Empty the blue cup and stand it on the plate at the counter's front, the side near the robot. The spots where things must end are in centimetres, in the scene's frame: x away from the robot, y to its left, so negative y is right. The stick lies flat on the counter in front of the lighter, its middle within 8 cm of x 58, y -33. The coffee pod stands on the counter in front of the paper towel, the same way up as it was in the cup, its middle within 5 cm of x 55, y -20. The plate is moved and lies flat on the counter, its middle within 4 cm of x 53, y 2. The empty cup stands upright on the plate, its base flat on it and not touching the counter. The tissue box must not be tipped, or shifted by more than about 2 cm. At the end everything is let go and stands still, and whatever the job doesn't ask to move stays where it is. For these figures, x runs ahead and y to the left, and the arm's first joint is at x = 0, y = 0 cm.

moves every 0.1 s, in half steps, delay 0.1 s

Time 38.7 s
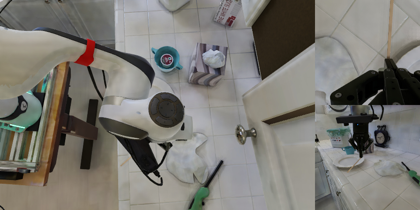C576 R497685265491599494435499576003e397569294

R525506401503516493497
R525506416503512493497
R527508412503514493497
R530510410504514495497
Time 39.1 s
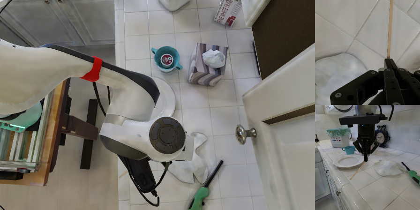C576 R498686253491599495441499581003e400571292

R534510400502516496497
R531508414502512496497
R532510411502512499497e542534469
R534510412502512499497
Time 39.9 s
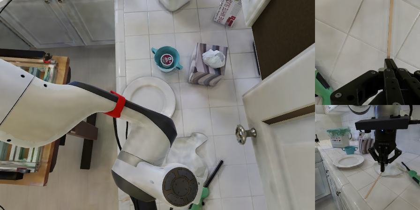C576 R503691230490599494452501588003e411579284

R544518416503516501497
R538516426502514499497
R534524438502512499497
R529528453502510499497
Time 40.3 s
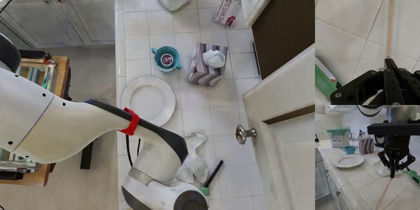C576 R507694220489599495458500591003e416586280

R526530462502508499497
R522526467503506498497
R517522475502506496497
R513516480502506496497
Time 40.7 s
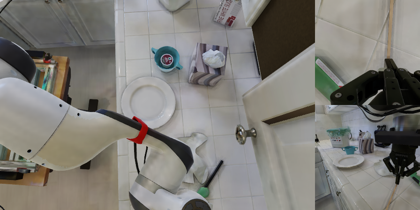C576 R509700217488599495459500591003e420590278

R514512484502504496497
R514510484502504496497
R514512484501504494497
R512514485501504494497
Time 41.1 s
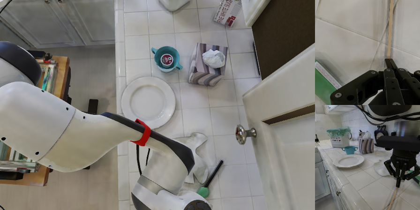C576 R509702216487599495459499591003e421592278

R512510485503504493497
R514504484503504493497
R515498483502504492497
R514498484500504493497
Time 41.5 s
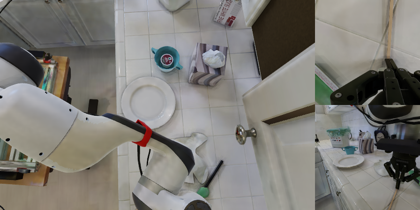C576 R509704216486599495460499592003e422593277

R515498486500502493497
R515498486500502493497
R513498487501502494497
R510500489
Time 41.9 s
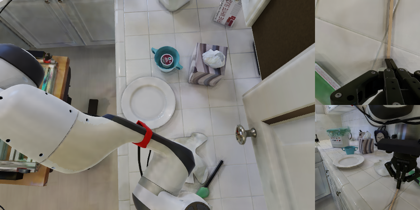C576 R510703216488599496461499592003e422594277

R505500492
R502500496
hold
hold
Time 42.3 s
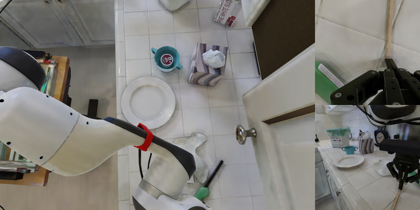C576 R511704214489599496462499592003e422594276

hold
hold
hold
R498498501500500500517
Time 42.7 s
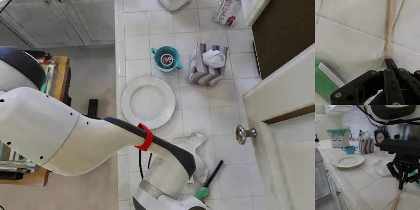C576 R511704214489599496461499592003e422594276

R498498501500500500517
R498498501500500500516
R498496501500500500506
R498472501499502498500
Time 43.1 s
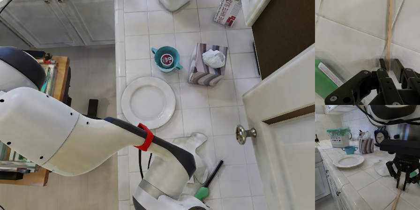C576 R511704214489599496461499592020e422594276

R499446503500506496500
R497418533500510493510
R494396565502514489511
R485414597504516491515
